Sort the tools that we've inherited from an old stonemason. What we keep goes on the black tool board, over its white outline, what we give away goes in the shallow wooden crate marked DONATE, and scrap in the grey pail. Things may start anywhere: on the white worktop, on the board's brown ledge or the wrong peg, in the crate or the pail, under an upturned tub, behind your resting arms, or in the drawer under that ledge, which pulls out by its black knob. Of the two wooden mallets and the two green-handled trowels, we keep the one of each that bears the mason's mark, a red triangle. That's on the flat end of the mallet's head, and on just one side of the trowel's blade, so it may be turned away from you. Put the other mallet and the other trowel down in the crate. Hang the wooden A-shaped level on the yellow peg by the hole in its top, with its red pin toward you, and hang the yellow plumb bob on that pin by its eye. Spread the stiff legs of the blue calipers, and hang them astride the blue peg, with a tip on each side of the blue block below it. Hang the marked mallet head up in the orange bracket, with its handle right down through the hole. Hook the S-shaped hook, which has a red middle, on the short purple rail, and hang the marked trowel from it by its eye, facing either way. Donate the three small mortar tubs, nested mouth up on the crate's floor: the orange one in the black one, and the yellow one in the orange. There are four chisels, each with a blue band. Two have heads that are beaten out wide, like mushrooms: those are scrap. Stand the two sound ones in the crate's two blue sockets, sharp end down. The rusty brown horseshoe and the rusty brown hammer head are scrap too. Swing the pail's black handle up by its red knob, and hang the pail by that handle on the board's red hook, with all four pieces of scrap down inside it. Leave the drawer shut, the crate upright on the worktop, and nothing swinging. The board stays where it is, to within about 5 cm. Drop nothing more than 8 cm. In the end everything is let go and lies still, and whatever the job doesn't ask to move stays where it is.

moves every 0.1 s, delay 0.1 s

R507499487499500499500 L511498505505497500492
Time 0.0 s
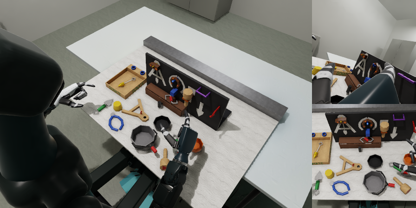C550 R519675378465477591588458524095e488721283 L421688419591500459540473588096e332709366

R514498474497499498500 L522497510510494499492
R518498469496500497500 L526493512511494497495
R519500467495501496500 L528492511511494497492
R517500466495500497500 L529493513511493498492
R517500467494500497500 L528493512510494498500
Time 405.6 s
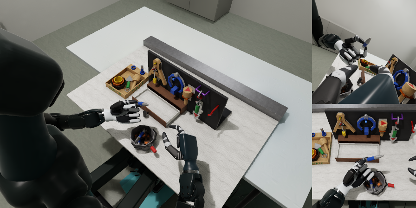C550 R512671361434502575566455559024e512699257 L482669393554417484582548532013e378712398

R530501473491505496500 L498502520512495501490
R530502473491505497500 L498502521513495502490e494493509
R530500472491506496500 L498502520513495501490
R529500472490506497500 L498502521513495501490
R529500472489506498500 L498503520513495502490
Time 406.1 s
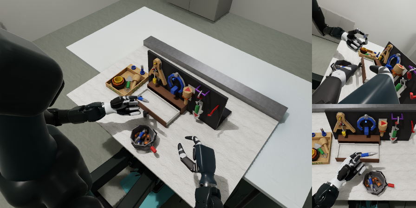C550 R525670348440515579569459560024e515689245 L481671401557424470578541547013e375709402

R530500472489507498500e500478479 L498502521513495503490
R530500472489507499500e498480481 L498501521513496502490
R529499472490508501500 L498501521513496502490
R528500474491508501500 L498500521513496502490
R527501474491507501500 L497501524515495503490
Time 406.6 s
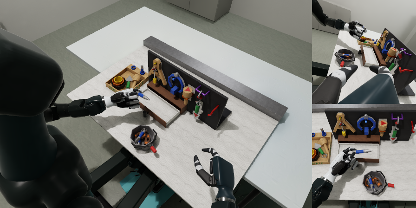C550 R538668336449527581574467558024e515678236 L480673410563434458574533559013e372704408

R526501475490507502500 L496501527518495504490
R516501484493505501500 L496501530519495506490
R507501493497503500500 L496501531519495506490
R501502498 L496501531519495506490
R500502500 L496502531518496507490
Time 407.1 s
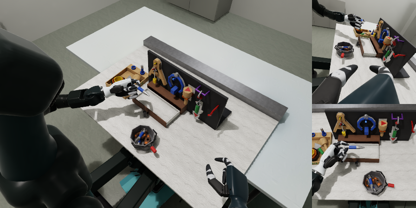C550 R546668328454534582579473555024e515671231 L479675421571454446567519572013e369696415

R500502500e500506503 L496501532518496508490
Re500506503 L496501532519496508490
L496501532518496509490e497481512
L496501532517497509490
L496501533517496509490
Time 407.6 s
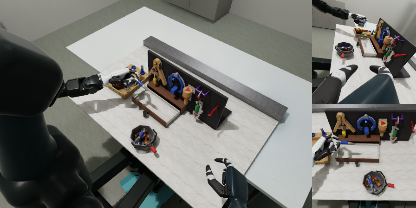C550 R546668328454534582579474555024e514672231 L477678435578483440561505579013e366687422

L495500536517496510490
L495500535516496511490
L495501536516496512490
L495501537515496513490
L496501538515495513490
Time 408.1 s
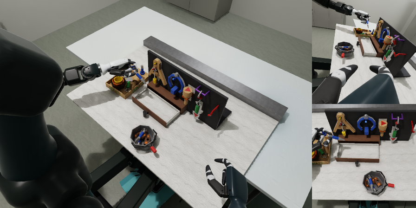C550 R546669328454534582579474555024e514672231 L475681451582514444557494582013e366677427

L496500539514495513490
L495500539513495514490
L495500540512494515490
L495499540511493515490
L498496526507495508490
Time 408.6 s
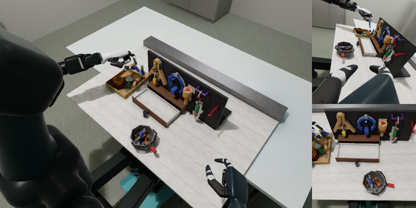C550 R546669328454534582579474555024e514672231 L472684468578545457552491585013e370667431

L498497526506495508490
L496503532506493513490
L497500526504494510490
L500497525504494509490
Re500505503 L498502529505492512490
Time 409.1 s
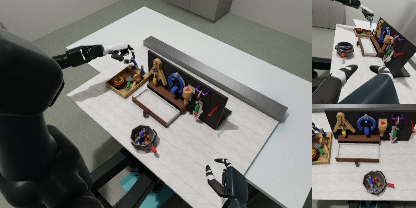C550 R546669328454534582579474555024e514672231 L469686482572562469545493589013e375660434

Re500505503 L497504534505489515490
L498503533504489514490
L502499519502494508490
L502501515502494508490
L499505517502492510490
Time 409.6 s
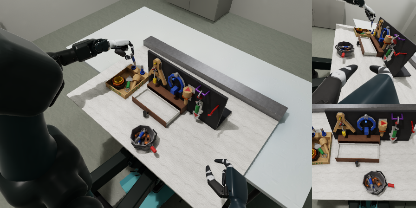C550 R546669328454534582580474555024e514673231 L467689495560578482532496595013e385655435

L500504514501493508490
L503503508501495506490
L502505507501496506490
L501505505501497505490
L502505502
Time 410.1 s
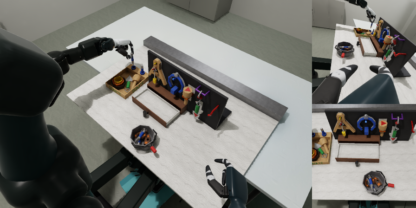C550 R546669328454534582580474555024e514673231 L466693500551585489523499597013e393653434

L502504501
L501506501
L501508501
L500509501
L500510501
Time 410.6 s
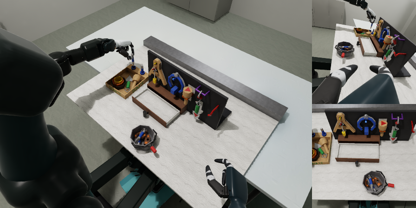C550 R546669328454534582580474555024e514673231 L467695500550586489522499598013e395653434

L500507500
L500503500
hold
hold
hold
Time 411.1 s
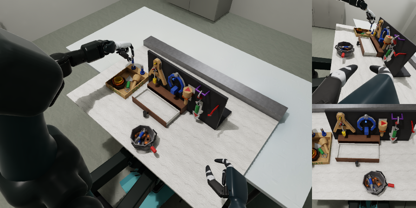C550 R546669328454534582580474555024e514673231 L466697500550586489521500598013e395655433

hold
hold
hold
L502499501
L504499502
L503501504
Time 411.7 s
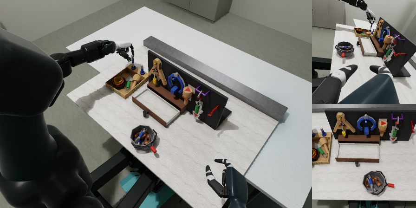C550 R546669328454534582580474555024e514673231 L466698500550586490522499598013e395655433

L502502506
L501502506
L501503506
L501504506
L501504506
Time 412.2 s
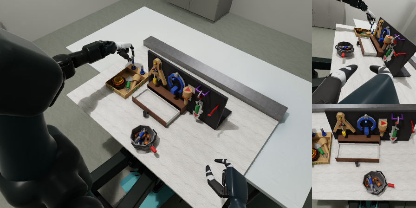C550 R546669328454534582580474555024e514673231 L466700503550586489522500598013e399656432

L502501504
L502501501
L502502499
L500504499
L500504498
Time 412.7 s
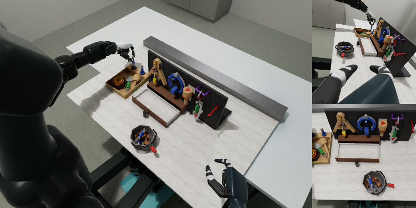C550 R546669328454534582580474555024e514673231 L467702504550586490522499598013e402657431

L500505498
L500503499
hold
hold
hold
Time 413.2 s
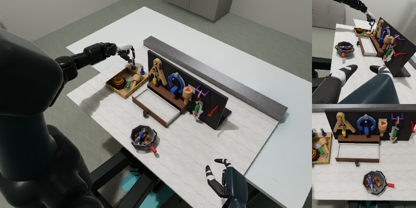C550 R546669328454534582580474555024e514673231 L467703503550586489522499597013e401658431

L500503500
L500506500
L500509500
L500510500
L500506499
L501502499
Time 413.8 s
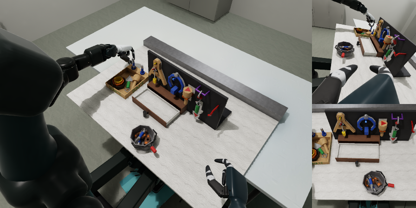C550 R546669328454534582580474555024e514673231 L467706503550586490522499598013e402659431

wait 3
L500503500
L501505500
L501508500
L501508499
L501505500
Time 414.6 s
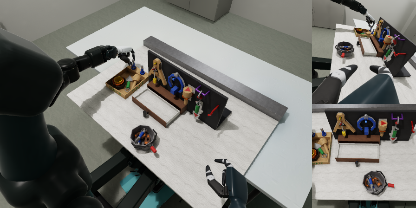C550 R546669328454534582580474555024e514673231 L467708503550586490522499598013e403660430

L501502500
hold
hold
hold
L500500500500501500535
L500500500500501500535
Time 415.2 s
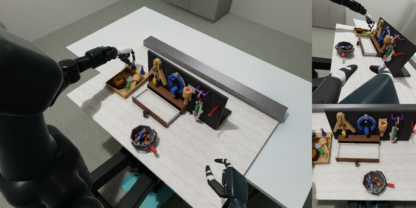C550 R546669328454534582580474555024e514673231 L467709503550586490522499598015e404661430

L500500500500500500524
L500500499500500500507
hold
hold
hold
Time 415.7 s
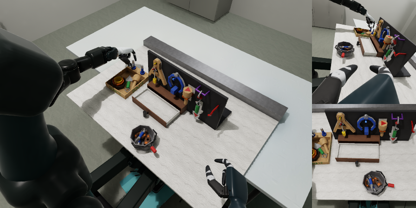C550 R546669328454534582580474555024e514673231 L468709503550586489523499597038e404661430

hold
hold
hold
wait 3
L497489501
L494478502
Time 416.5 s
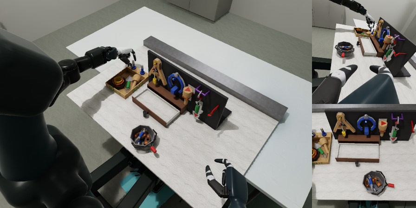C550 R546669328454534582580474555024e514673231 L467709503550586489523499597038e403660430

L491470503
L491467504
L498474496502505504500
L502482488504511508500
L505489480505515510500
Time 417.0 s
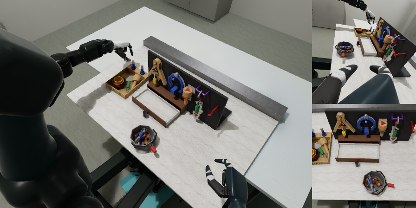C550 R546669328454534582580474555024e514673231 L463699503546588489526499597038e396655433

L506493477505516511500
L507495475505516512500
L508496474506516512500
L509497472506517512500
L509498471506517512500
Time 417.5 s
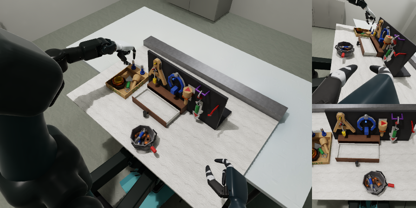C550 R546669328454534582580474555024e514673231 L466697492525596488550498587038e392650435

L509499471507516512496
L509499470507516511500
L510500469507516511500
L509500470508516511500
L509501469509516510500
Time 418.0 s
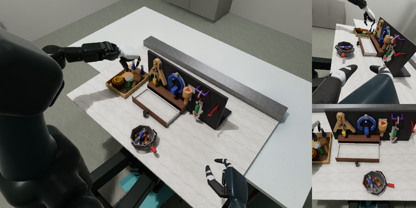C550 R546669328454534582580474555025e514673231 L469698478504600496571500571038e391646435

L509501468509516510500
L509502468509516510500
L510501468510515510500
L510501467511515509500
L512502464511516508500
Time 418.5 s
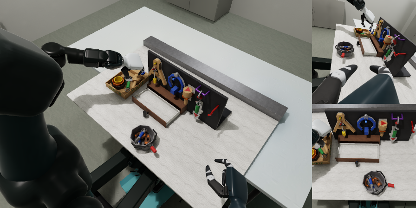C550 R546669328454534582580474555025e514673231 L472700465488598514586503551038e393642435

L511503463511516507500
L511503462511516507500
L511504460512516506500
L511504459513516505500e514510497
L507503472507510504500e508514498
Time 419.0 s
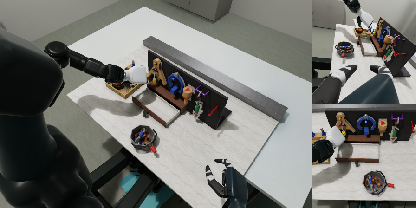C550 R546669328454534582580474555025e514673231 L477701448484591539596505528038e399641434

L507506471505509502500
L507507468509510502500
L506506470508509502500
L507508466507509502500e512522495
L508506465509509500500e512529494
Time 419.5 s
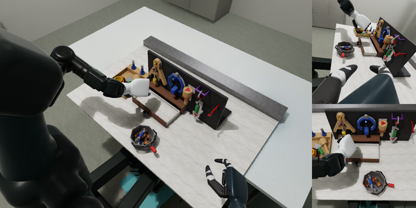C550 R546669328454534582580474555025e514673231 L480702435489583554599504513038e404646432

L507511462507509500500
L507515460506508500500
L505513468507505499500e515531489
L504513471505504500500e510534489
L502514475503503500500
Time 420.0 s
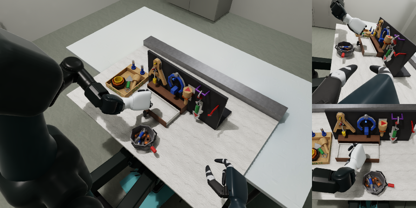C550 R546669328454534582580474555025e514673231 L484705422498574567600500503038e410657428

L502510481502503500500
L501510489
L500510497501500501500e496523494
L500510500e494526494
L499513499500499500500
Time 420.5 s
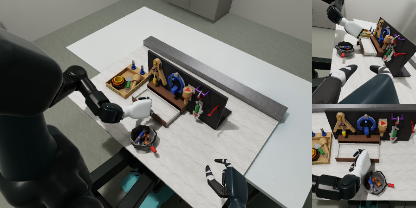C550 R546669328454534582580474555025e514673231 L484708416501571570600500499038e412666425

L499512500
L500510500501499501500
L500508500
L501505499e498512496
L500503500e497510497
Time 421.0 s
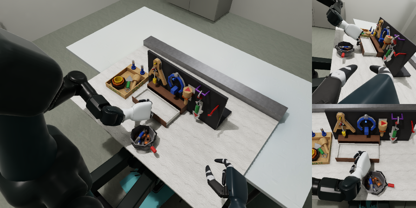C550 R546669328454534582580474555025e514673231 L484712416500571571600500500038e410672424

L500502499
hold
hold
hold
hold
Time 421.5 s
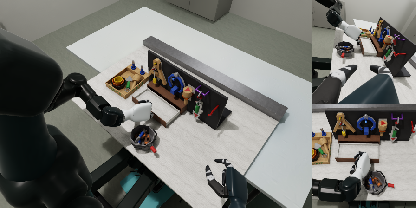C550 R546669328454534582580474555025e514673231 L484713415500571570600500500038e410674423

hold
L500505502
L500509504
L500512504
L499508503
L499507502e494510497
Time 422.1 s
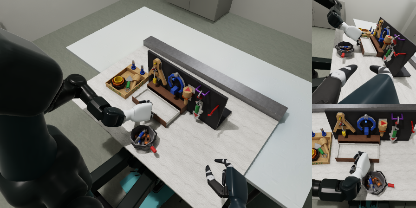C550 R546669328454534582580474555025e514673231 L485715417499571571600500501038e409676423

L500507502e494511497
L499510502
L499507501
L500505500
L501504500
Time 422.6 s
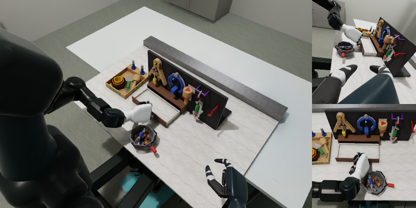C550 R546669328454534582580474555025e514673231 L484719418499571571600500501038e407679422

L501503500
hold
L501501499500501499463
L501501499500501499463
L499501500500500500486
